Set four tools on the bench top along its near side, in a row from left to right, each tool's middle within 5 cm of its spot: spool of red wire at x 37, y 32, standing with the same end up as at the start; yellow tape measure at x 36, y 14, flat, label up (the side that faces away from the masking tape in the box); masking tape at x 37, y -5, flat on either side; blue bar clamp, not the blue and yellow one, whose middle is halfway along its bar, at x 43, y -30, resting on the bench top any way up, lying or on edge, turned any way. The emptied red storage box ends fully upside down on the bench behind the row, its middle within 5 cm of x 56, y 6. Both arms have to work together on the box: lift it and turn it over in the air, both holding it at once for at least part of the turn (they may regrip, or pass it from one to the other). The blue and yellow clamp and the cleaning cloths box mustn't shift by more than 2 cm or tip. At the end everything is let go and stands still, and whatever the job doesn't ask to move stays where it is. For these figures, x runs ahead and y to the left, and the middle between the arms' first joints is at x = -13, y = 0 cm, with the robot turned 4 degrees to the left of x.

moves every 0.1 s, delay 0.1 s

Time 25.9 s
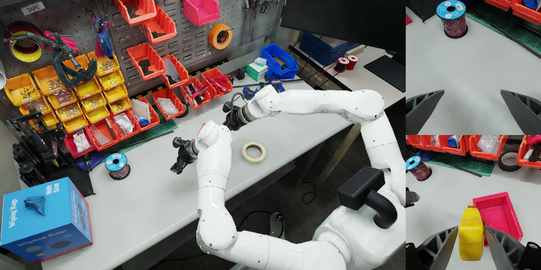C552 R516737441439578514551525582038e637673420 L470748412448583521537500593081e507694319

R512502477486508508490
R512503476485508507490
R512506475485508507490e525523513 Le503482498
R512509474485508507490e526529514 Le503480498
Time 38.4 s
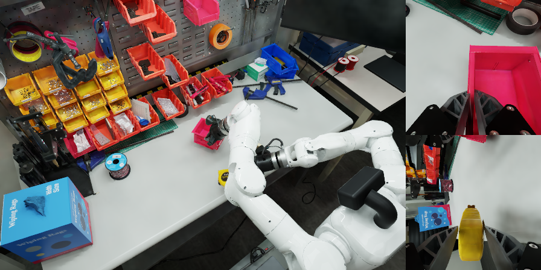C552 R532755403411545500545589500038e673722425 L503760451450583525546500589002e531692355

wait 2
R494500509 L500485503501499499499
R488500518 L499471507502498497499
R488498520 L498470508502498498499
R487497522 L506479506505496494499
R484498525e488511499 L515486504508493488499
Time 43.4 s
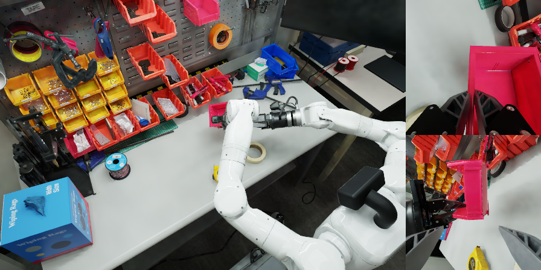C552 R549737453405530508530584545081e692716419 L525740457489585551495448585002e520701345

R507490523504500502500
R504494514
R504495511
R504494510502500501500
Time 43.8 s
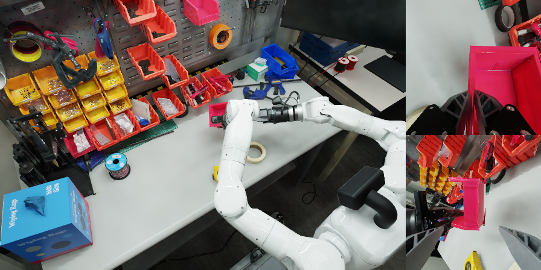C552 R551734459404528509529583548081e692715419 L525740457489585551495448585002e520701345

R504494511
R503496509502500501500
R502496508
R502496508
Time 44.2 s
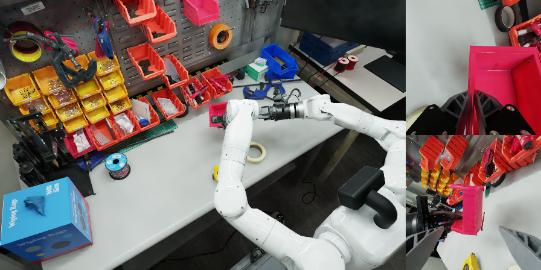C552 R553733463404527509528582550081e692715419 L525740457489585551495448585002e520701345

R502495507502500501500
R502495507
R501497504
R500498503
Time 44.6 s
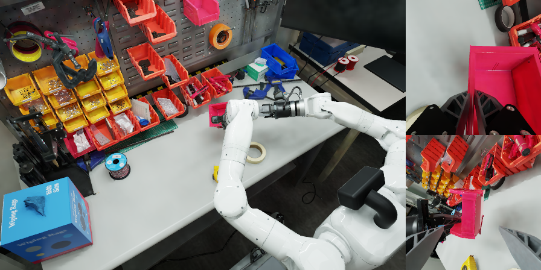C552 R554732465404526510527581551081e692715419 L525740457489585551495448585002e520701345

R500498501
R499498500
R499498500
R499498500
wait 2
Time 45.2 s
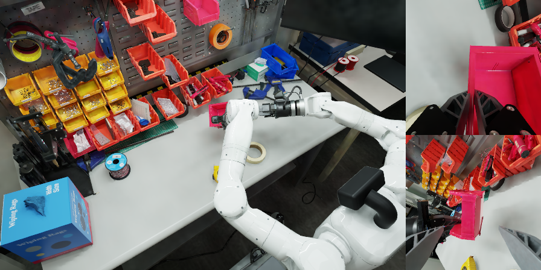C552 R554732465404526510527581551081e691715419 L525740457489585551495448585002e520701345

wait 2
R487501498500499500494
R474504496500499500494
R468506496500500500494
R468508499
R474507500
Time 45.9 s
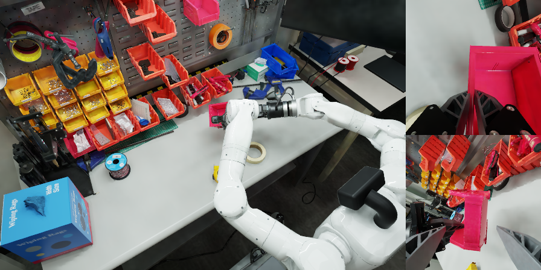C552 R544733465404526510527581552074e685717422 L525740457489585551495448585002e520701345

R480506501
R490504502500500500460
R497503501500500500460
R499499499500500501460
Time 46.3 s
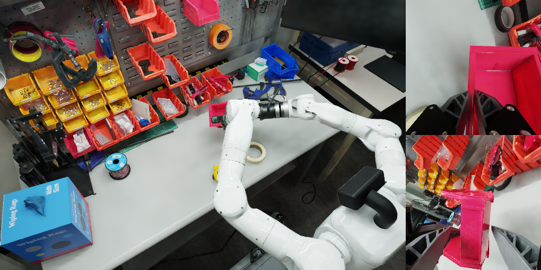C552 R538736466404527511528581551043e679719424 L525740457489585552495448585002e520701345

R497495495500499502460 L501502500
R498495495500499501460 L501502500
R498495495500498501460 L501502500
R498495496507495500490 L502504501507496498499
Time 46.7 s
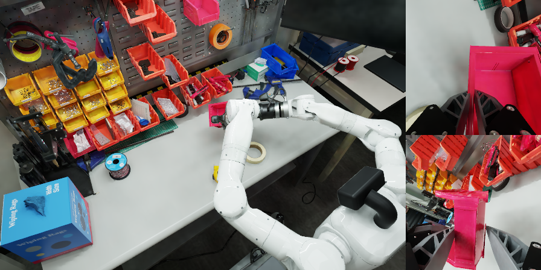C552 R538736466404527511528581551043e679719425 L525740457489585552495448585002e519702344

R498494498514492498490 L504507502514493496499
R496495497516491497490 L504509501516493496499
R496494497516491497490 L503509502517492497499
R496495497515490497490 L504509502517492496499e495540480
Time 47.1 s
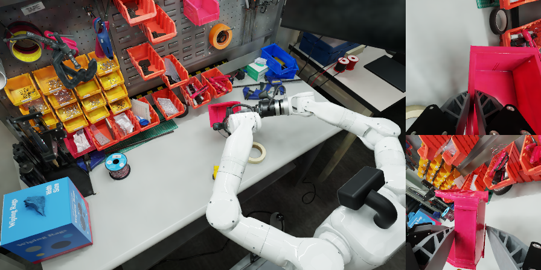C552 R538735468405529507526565571043e677717425 L527742459486572568483430570002e515712337

R496495497515490497490 L504509502516492496499e499542482
R496494497516491497490 L505508503516492495499
R496493497516491497490 L505507504516492496499
R496494496515490497490 L504508504516493496499
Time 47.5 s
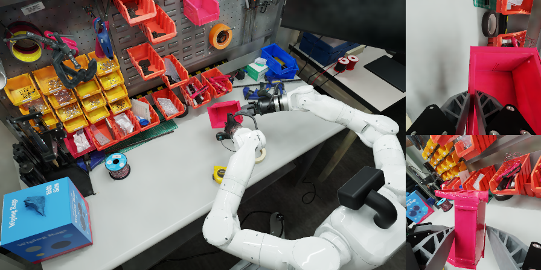C552 R538734469406534504519544588043e674714427 L528744460480554582472417548002e515727330

R496495496515490497490 L504509504516493495499
R496495495515491497490 L504509504516492495499
R496494495516491497490 L504508505516492496499e527546492
R496495495509494499490 L503507502508495497499e520531496
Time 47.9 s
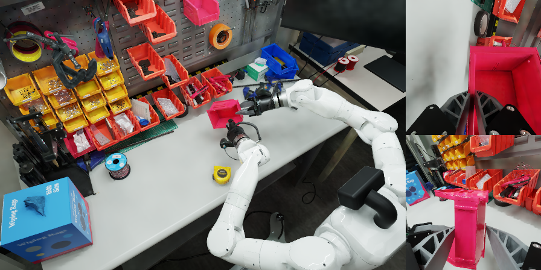C552 R538733470408539501510521597043e672711428 L529745463473533591464409522002e521742325

R495496495507494499490e494499501 L503507502507496496499
R495493495512492499490 L502504504512494496499
R496495495509494499490 L502506503509495497499
R496497495509494498490 L503508504509496497499
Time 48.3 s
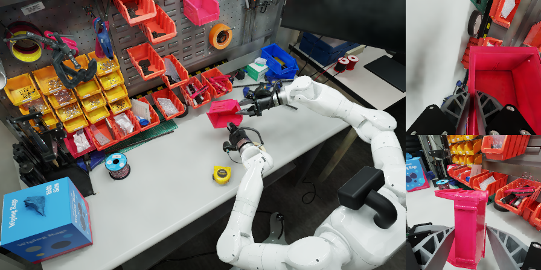C552 R537732470409542500504508600043e670709428 L530746464468522592459409507002e531753324

R495494496513493498490 L502505506512494496499e537530498
R496496495510494498490 L503507504509495496499e534525499
R497498495503497500490 L502508502503498497499
R497498496 L500506501
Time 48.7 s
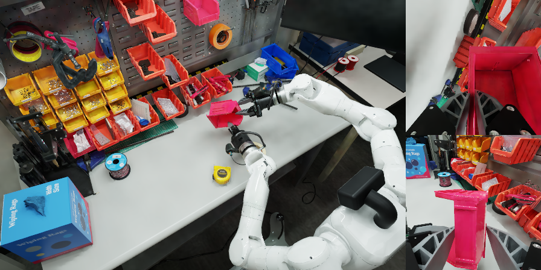C552 R537731470411545500498495600043e669707429 L530746466462511592456411492002e540761323

R497497496 L500504501
R497498496 L501505500
R497498495 L501505500
R498498496 L501505500
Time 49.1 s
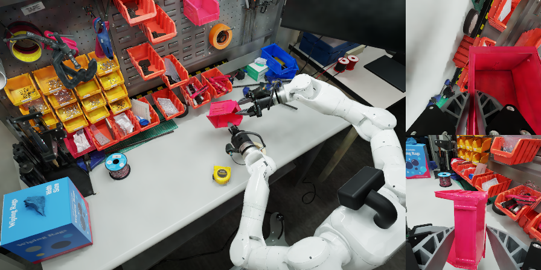C552 R537731470410544500497495600043e669707429 L530746466462510592456410492002e540761323

R498498496 L501505501
R498498496 L501505501
R498498496 L501505501
R498498496 L501505501
R498498496 L501505501
R498498496 L501505501
R498498496 L501505501
R498498496 L501505500499501500531
R498498496 L501505500499501500532
L499504500499500500521
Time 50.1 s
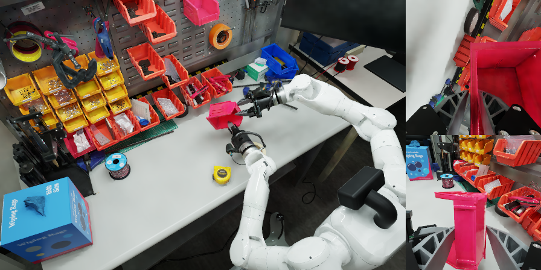C552 R535730467410543497495496600043e669707429 L531747466463512592456411494029e540761323

R503502507
R503502506 L499498500
R502502504
R501502503
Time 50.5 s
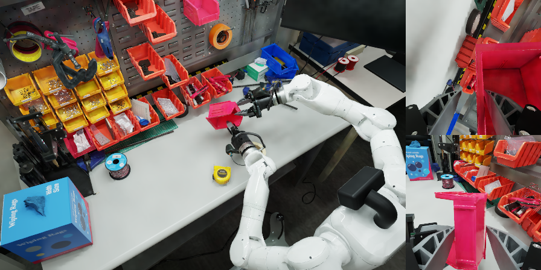C552 R536730468410543498496495600043e669707429 L531747466463512592456410494032e540761322

R501502501 L505497487
L510496473
R498504500508496500490 L510498468498501501500
R496508500515493501490 L505498468497501502500e498505475
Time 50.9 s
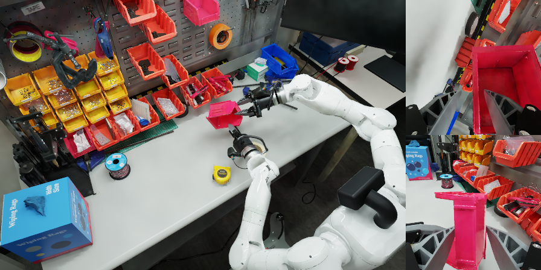C552 R536731469410543499494490599043e669707429 L533746457463513592456410495032e538762317

R494509499517493502490 L489498474494501506500e490499479
R494509498517492502490 L476501480491501508500
R495510498517492502490 L465498483490501511507
R495510499517493502490 L466496485490502511507
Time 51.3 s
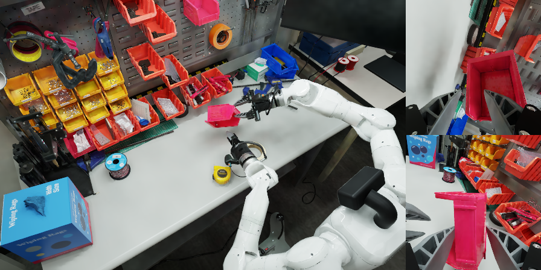C552 R534734469409541500484464592043e668708429 L526748448463520591466406507035e532759310

R494511498517493502490 L465496487490501511507e482485488
R494511498517492501490 L465497488491501511500e486488489
R494510497517492501490 L465499487491501510505
R494509498517492502490 L463500487489501511500
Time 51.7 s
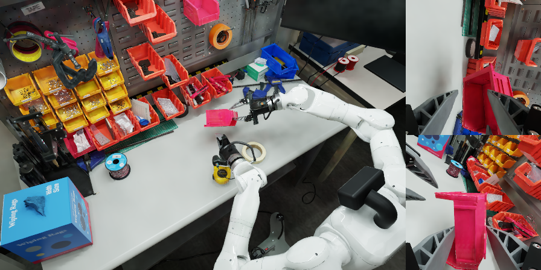C552 R531737469408538501476441577043e668709429 L512748443462528588481404522043e523751305

R494510499517492502490 L464499488489501511505
R494511499517493502490 L464499488490501511500
R494510499517493502490 L465500488490501511505
R494511498517492502490 L464501488489501511500
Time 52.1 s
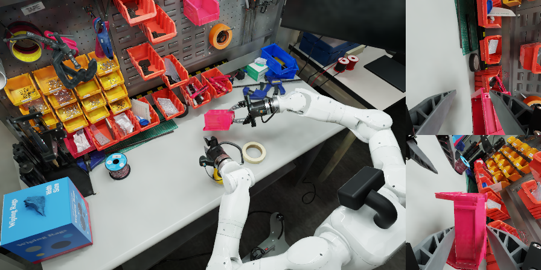C552 R529740469407536500471424559043e667710429 L500748439459534585495407535048e517744301

R494511499517492502490 L464501488489502511505e492487494
R494511499517493502490 L464500488490501511500e494489494
R494511499517493502490 L464500487490500510505
R494511498517492501490 L465500488489501510500
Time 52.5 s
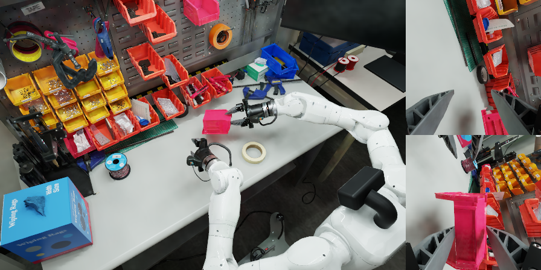C552 R527744469405532499469410529043e664711429 L485749433455541579512415551055e512737298

R494513499517492501490 L464501488489502510500
R494513499516493502490e492511499 L464501488490501511500
R495521498513494502490e493514499 L464501487489501511506
R495524498510495502490 L466503488489501510506
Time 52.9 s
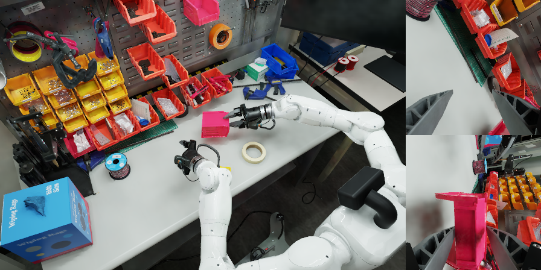C552 R525750469405531497469405503043e661714429 L471750429451546574526427563059e510732297

R498529499504498500490 L464501487490501510506
R499531499 L466502487489501510500
R500524499 L465501487489501510505
R500517498 L466502488489501510500
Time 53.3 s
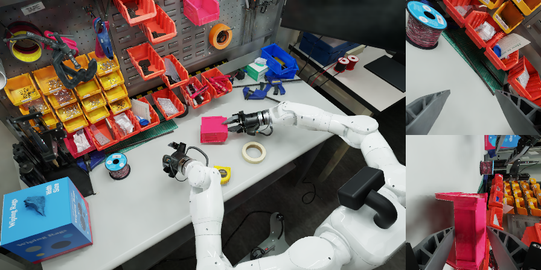C552 R524761469405531496469405499043e659718428 L457750424445549567537443573066e508727297

R499508499500500500539 L464502487489501510505
R499505498500499500539 L465502488489502510500
R499503499500500500532 L465501487490501510505e499498504
R500504499500500500512 L466502487490501510500e500499505
